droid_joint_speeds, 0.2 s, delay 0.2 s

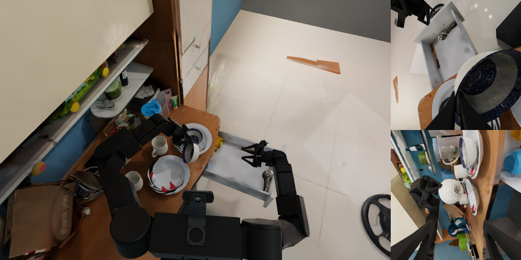R joints -22 34 10 -83 -121 -22 76, 455 -217 144, 18 97 -13, -19 -10 -98, 68. L joints 73 -30 -71 80 -8 -66 26, 480 52 182, -7 -71 -70, -63 58 -52, 5. Camera -141 -5 1199, 57 4 -82, 7 -100 0

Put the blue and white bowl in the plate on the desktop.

[0.31, 0.21, -0.20, -0.14, 0.01, 0.02, -0.08, 0.50, 0.01, 0.01, 0.06, -0.02, 0.54, -0.46, -0.81, 1.00]
